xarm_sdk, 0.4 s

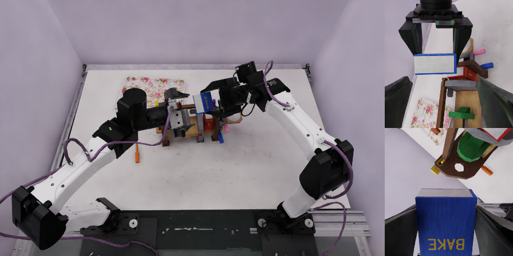R 349 -33 258, 41 57 -71, -75 -23 -62, 62. L 272 29 313, 36 -92 -17, -79 -20 -58, 86. Camera -189 24 952, 53 -1 -85, 0 -100 0
right.set_servo_cartesian([348.8, -33.3, 258.1, -139.3, 19.5, -57.1])
right.set_gripper_position(612)
left.set_servo_cartesian([271.5, 28.7, 313.1, -106.7, -52.8, -145.4])
left.set_gripper_position(846)

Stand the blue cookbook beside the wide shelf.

right.set_servo_cartesian([343.1, -35.8, 261.2, -138.5, 19.7, -57.0])
right.set_gripper_position(207)
left.set_servo_cartesian([280.1, 27.0, 315.6, -104.5, -50.9, -144.6])
left.set_gripper_position(847)
